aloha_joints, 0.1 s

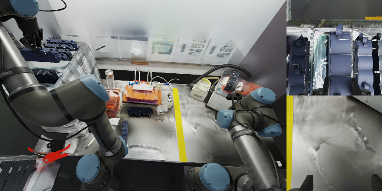R joints -90 -58 -130 -71 91 -1, 311 -440 234, 21 0 -98, 0 -100 0, 88. L joints -47 -101 -48 -112 100 -46, 464 623 549, 0 26 -97, 100 0 0, 34. Camera -125 52 947, 63 1 -77, 6 -100 3
[-0.819, -1.758, -0.841, -1.962, 1.753, -0.809, 0.39, -1.576, -1.016, -2.273, -1.241, 1.583, -0.011, 1.00]

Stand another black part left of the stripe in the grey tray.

[-0.821, -1.740, -0.900, -1.921, 1.754, -0.811, 0.00, -1.576, -1.016, -2.273, -1.241, 1.583, -0.011, 1.00]
